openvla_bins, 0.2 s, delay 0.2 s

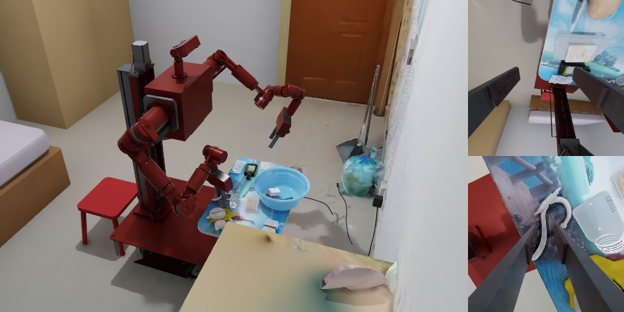R -59 187 1956, 17 69 70, 73 39 -56, 24. L 194 -77 2132, -42 72 55, -11 57 -82, 80. Camera 1279, 0 -83 -56

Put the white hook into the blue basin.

128 129 128 128 128 127 0 128 128 128 128 128 128 213
